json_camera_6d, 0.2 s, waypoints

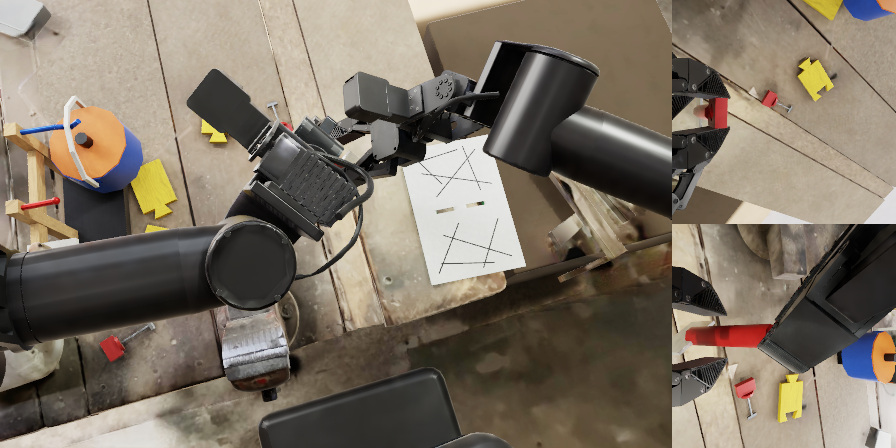R -7 -93 831, -65 21 73, -5 -97 23, 44. L -44 -108 749, -5 -27 96, 65 -74 -17, 30. Camera 890, 0 -25 -97
{"right": {"position": [-0.007, -0.093, 0.831], "rotation": [-0.758, -0.113, -0.642, -0.050, -0.972, 0.229], "gripper": 0.044}, "left": {"position": [-0.044, -0.108, 0.749], "rotation": [-0.761, -0.615, -0.206, 0.647, -0.742, -0.175], "gripper": 0.030}}

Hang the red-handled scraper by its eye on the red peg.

{"right": {"position": [0.008, -0.097, 0.815], "rotation": [-0.759, -0.114, -0.642, -0.049, -0.972, 0.230], "gripper": 0.045}, "left": {"position": [-0.071, -0.101, 0.747], "rotation": [-0.789, -0.565, -0.241, 0.601, -0.791, -0.114], "gripper": 0.000}}
